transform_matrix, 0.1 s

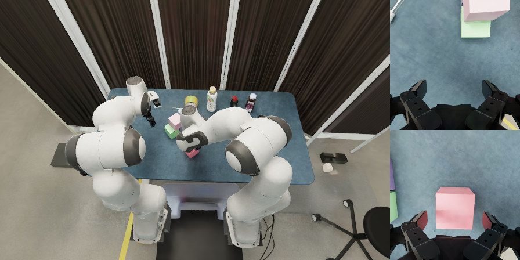R 370 42 105, -2 -1 -100, -75 -66 2, 85. L 473 293 189, 0 0 -100, -78 -63 0, 85. Camera -195 -17 1216, 51 3 -86, 4 -100 -2
right matrix: 0.661 -0.750 -0.017 0.370 -0.750 -0.661 -0.011 0.042 -0.002 0.020 -1.000 0.105; gripper: 0.085
left matrix: 0.629 -0.778 0.000 0.473 -0.778 -0.629 0.000 0.293 0.001 0.000 -1.000 0.189; gripper: 0.085

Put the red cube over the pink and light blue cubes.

right matrix: 0.649 -0.761 -0.010 0.369 -0.761 -0.649 0.002 0.047 -0.008 0.006 -1.000 0.093
left matrix: 0.630 -0.777 0.000 0.473 -0.777 -0.630 0.000 0.293 0.000 0.000 -1.000 0.189
